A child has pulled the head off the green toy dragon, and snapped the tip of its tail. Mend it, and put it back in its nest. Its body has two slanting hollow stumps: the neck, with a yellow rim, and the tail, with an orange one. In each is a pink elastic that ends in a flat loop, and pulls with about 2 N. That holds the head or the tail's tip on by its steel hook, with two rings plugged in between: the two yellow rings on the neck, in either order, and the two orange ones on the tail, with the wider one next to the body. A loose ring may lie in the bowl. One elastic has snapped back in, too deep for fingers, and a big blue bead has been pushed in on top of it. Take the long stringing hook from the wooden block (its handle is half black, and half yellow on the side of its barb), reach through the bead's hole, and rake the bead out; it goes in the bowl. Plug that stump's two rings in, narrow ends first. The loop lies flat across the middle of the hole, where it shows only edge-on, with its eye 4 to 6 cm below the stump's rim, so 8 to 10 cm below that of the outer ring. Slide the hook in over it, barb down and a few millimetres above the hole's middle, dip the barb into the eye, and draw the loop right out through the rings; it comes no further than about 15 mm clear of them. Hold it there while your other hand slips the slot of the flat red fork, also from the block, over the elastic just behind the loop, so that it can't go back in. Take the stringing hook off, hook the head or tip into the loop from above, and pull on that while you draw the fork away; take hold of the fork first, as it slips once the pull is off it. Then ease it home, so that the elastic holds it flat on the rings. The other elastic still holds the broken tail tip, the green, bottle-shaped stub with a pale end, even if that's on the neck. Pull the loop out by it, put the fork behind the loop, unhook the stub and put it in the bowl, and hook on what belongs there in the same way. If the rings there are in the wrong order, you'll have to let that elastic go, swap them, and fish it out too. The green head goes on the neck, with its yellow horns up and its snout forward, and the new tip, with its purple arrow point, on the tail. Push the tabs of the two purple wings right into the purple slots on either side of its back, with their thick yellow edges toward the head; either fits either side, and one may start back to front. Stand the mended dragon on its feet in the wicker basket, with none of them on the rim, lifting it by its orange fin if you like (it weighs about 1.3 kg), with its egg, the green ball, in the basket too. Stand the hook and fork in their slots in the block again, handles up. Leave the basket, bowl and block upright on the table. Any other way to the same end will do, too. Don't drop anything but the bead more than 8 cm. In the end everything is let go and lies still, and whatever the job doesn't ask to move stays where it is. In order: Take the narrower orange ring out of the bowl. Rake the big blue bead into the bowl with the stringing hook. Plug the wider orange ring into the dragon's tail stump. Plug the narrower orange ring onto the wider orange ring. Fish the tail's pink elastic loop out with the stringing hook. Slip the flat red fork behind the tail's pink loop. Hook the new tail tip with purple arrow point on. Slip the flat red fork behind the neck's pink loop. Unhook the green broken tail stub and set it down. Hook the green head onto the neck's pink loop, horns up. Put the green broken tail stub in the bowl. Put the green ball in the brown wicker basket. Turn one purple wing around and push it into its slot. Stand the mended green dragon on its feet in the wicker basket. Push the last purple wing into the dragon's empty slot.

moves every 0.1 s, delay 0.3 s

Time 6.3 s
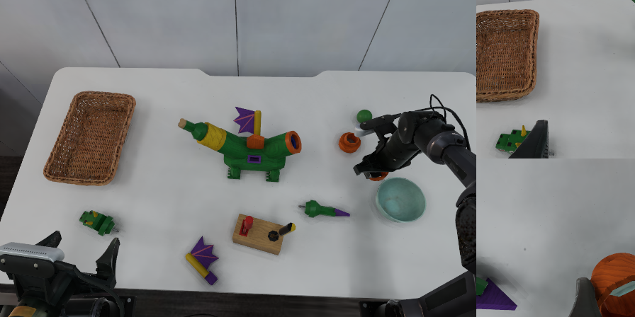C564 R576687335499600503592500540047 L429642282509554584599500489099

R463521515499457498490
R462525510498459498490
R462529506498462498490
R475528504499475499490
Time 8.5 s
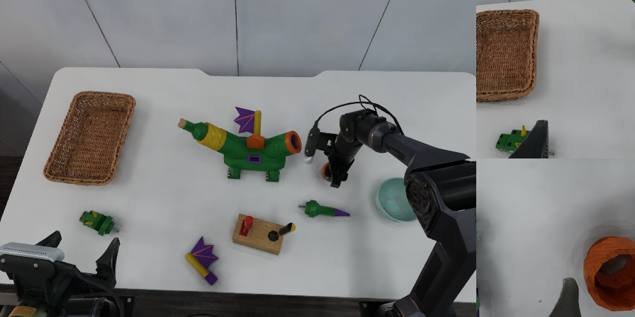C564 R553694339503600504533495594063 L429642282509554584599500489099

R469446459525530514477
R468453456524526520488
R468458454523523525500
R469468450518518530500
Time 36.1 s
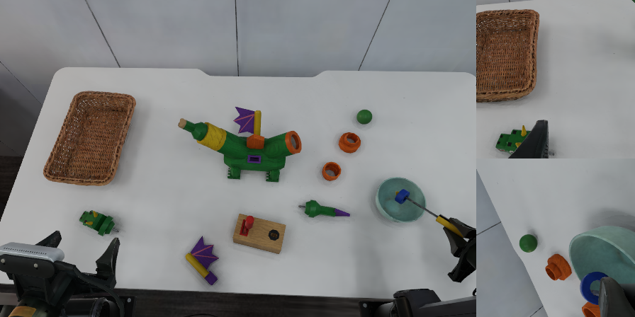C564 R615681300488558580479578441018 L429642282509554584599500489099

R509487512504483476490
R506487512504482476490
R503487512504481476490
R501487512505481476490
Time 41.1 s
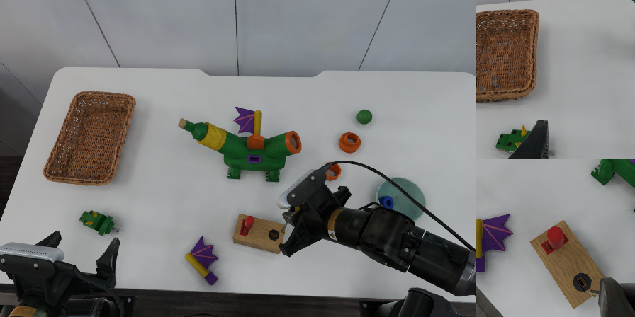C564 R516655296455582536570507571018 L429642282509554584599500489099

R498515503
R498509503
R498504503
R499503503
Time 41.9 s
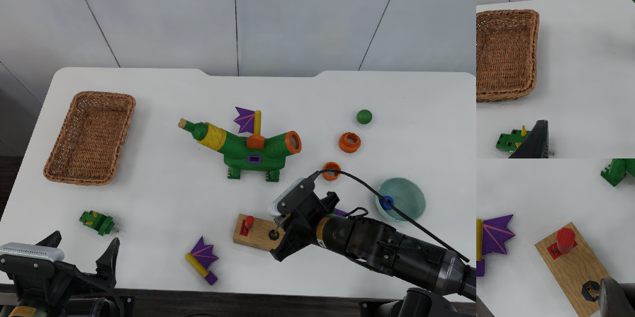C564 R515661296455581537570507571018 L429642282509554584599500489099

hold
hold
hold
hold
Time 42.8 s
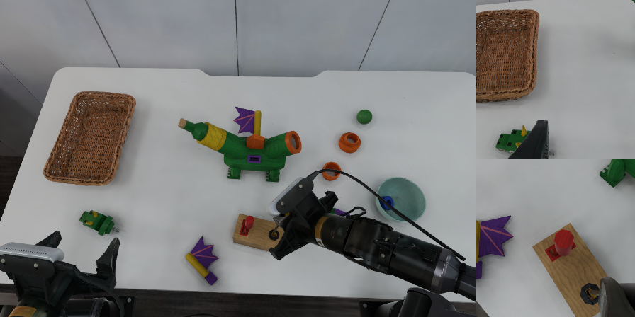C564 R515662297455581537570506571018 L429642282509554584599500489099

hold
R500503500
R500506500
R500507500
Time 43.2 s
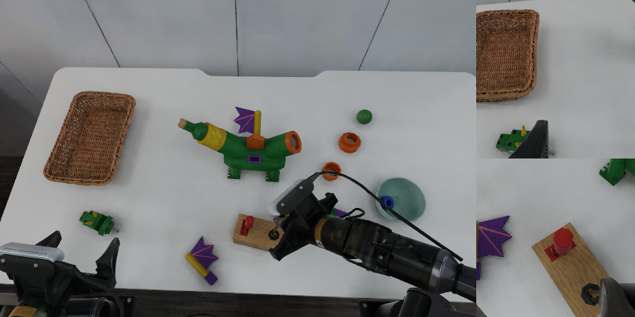C564 R515663297455581538571507570018 L429642282509554584599500489099

R500508500
R500508500
R500507500
R500507501
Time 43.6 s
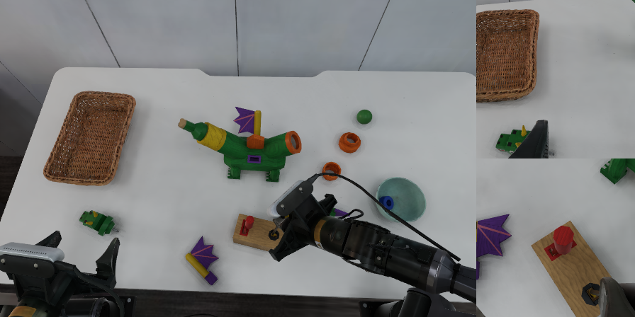C564 R515665297455581538571507570018 L429642282509554584599500489099

R500508501
R500508500
R500508500
R500508500
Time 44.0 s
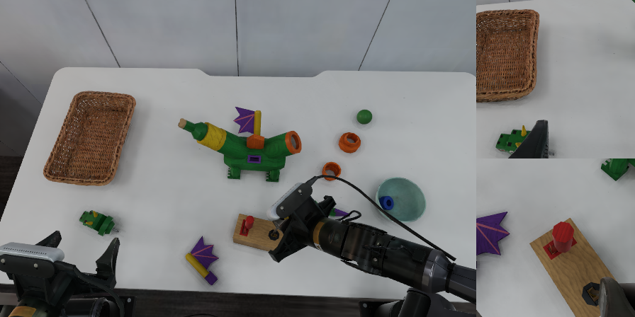C564 R515668297454581538571507570018 L429642282509554584599500489099

R500508500
R500508501
R500508501
R500508500
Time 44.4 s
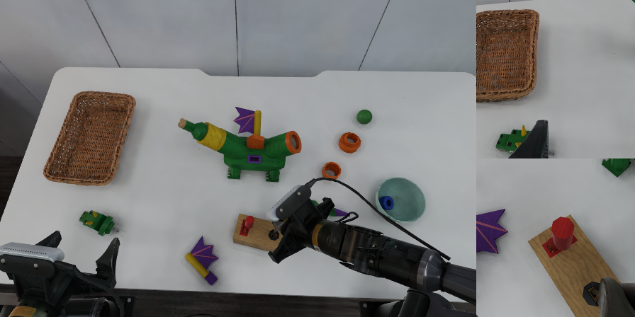C564 R515670297454581538571507570018 L429642282509554584599500489099

R500508500
R500508500
R500508500
R500505501
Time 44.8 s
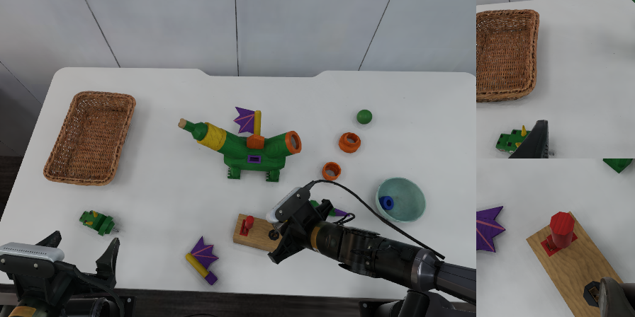C564 R515673297454581538571507570018 L429642282509554584599500489099

R500503500
R500501500
hold
R500500500500500499522
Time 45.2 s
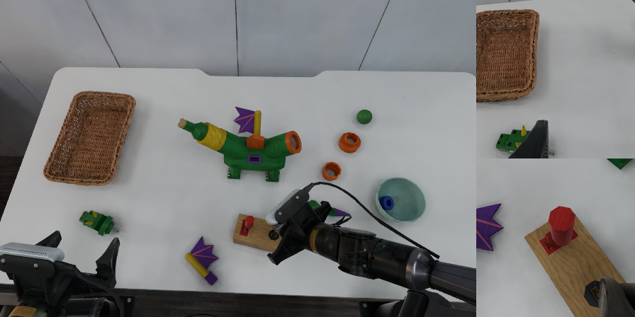C564 R515675297454581538571507570018 L429642282509554584599500489099

R500500500500500499522
R500500500500500499516
hold
hold
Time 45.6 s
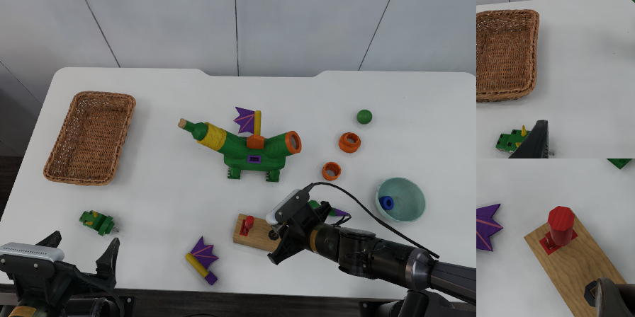C564 R515675297454581538571507570036 L429642282509554584599500489099

hold
hold
hold
hold
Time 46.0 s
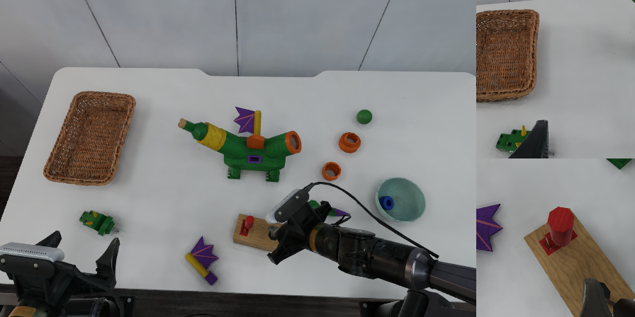C564 R515675297455581538571507570038 L429642282509554584599500489099

hold
hold
hold
hold
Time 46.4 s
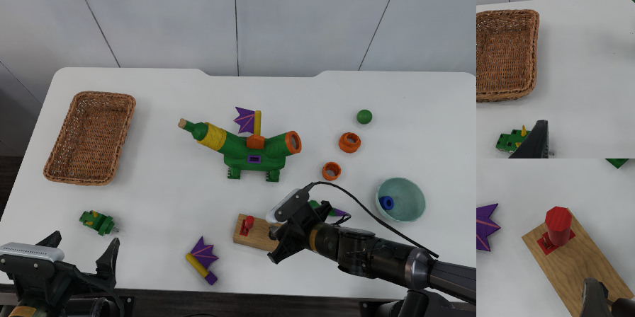C564 R516675297455581538571506570038 L429642282509554584599500489099

hold
hold
hold
R506487494
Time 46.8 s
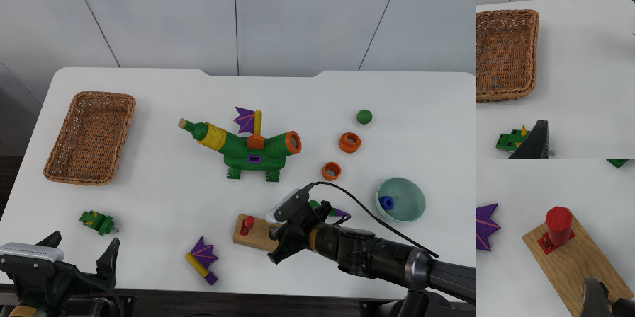C564 R516675297455581538571506570038 L429642282509554584599500489099

R512474487500499501500
R517464495498506502500
R519462507496514502500
R520470531492526502500
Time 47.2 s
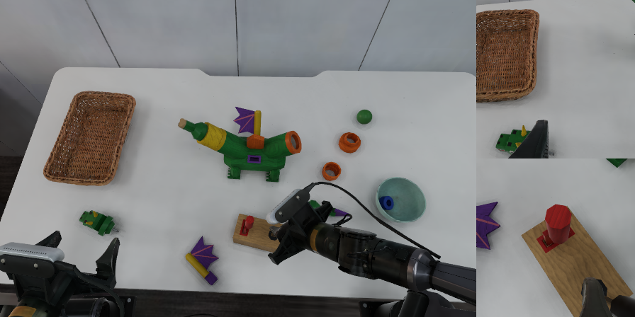C564 R517673296456581538572506569038 L429642282509554584599500489099

R521478550489535501500
R525488562487541500540
R528496566486543499540
R535507567486544497526
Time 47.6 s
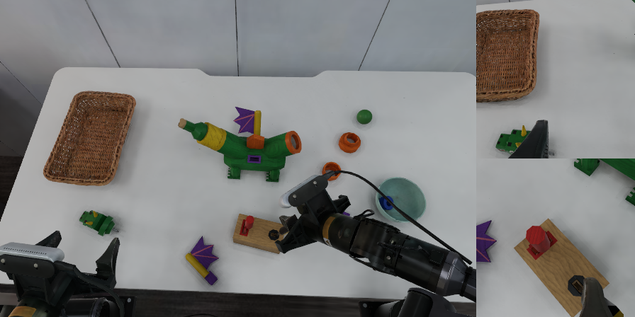C564 R521662301462583541583511555038 L429642282509554584599500489099

R540514568486544497507
R546523566486543496500
R549529564486543496500
R552536559487543498500
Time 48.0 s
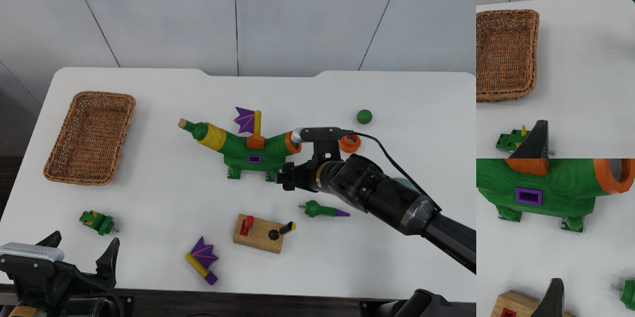C564 R529661325484590541599514507078 L429642282509554584599500489099

R553540554488544499500
R555544548490544501500
R555546543491545502500
R554547536492545504500
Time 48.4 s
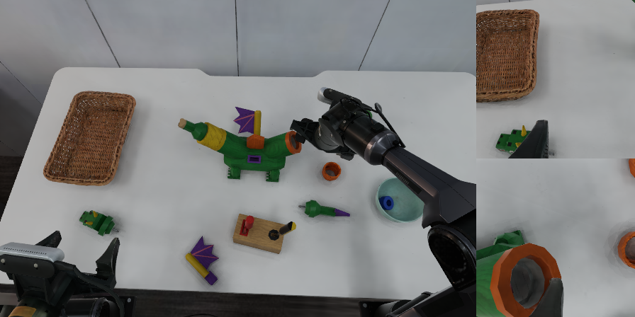C564 R544672349506595529590507458078 L429642282509554584599500489099

R553547531494546505500
R541541521496535505500
R529536513498524504500
R516520505499512502500
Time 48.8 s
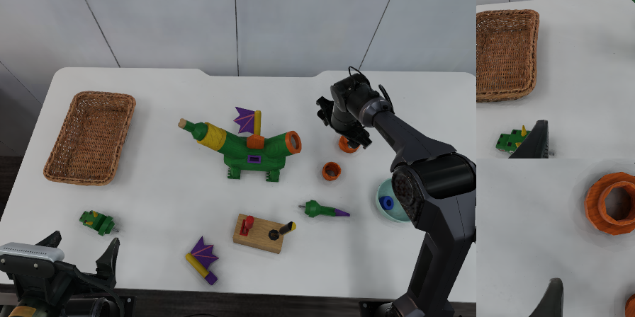C564 R562688365514598514558503419078 L429642282509554584599500489099

R506508503500505501500
R502500502
R502497503
R502498502
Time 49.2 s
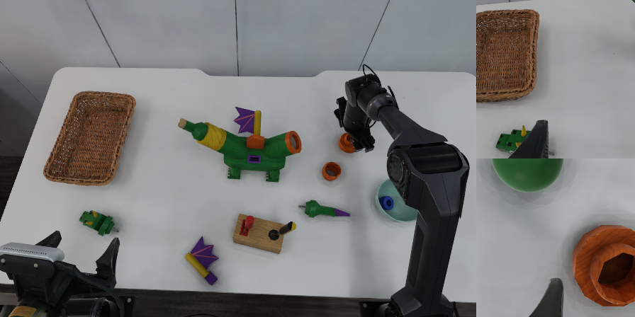C564 R572700369514599506534500406078 L429642282509554584599500489099

R502498501
R501498501
hold
hold
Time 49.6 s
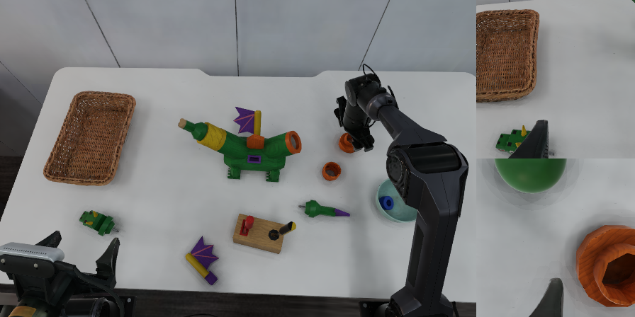C564 R572700369514599506534501406078 L429642282509554584599500489099

hold
R503511500500501499500
R506524500
R507528499499502499500
R508527498
R506517498
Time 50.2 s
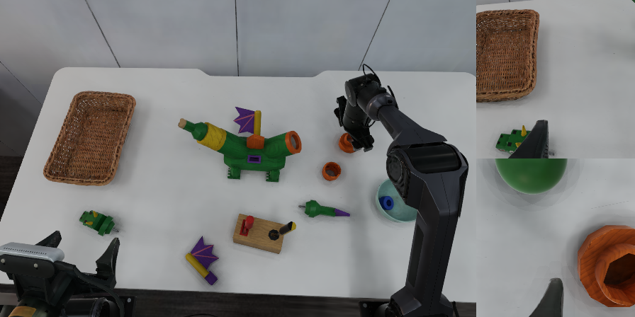C564 R572702370513599507533503406078 L429642282509554584599500489099

R505509498
R503505498
R503505498
R503504498
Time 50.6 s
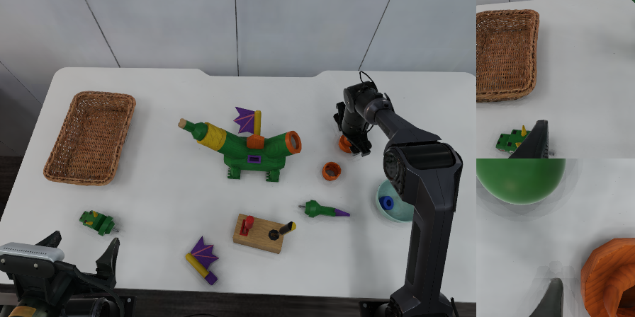C564 R573707370514599506531501405078 L429642282509554584599500489099

R503504498
R503504498
R502503498
R501502499
hold
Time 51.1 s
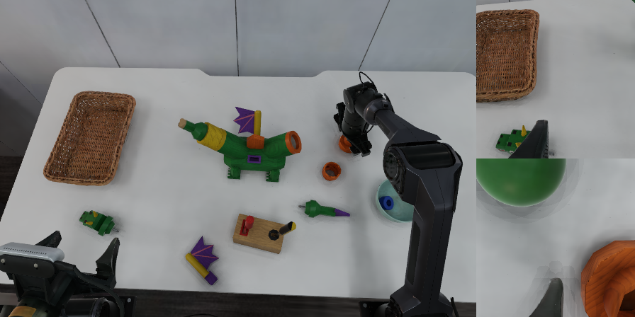C564 R573708370514599506531501405078 L429642282509554584599500489099

hold
R500500500500500500460
R500500500500500500460
R500500500500500500460
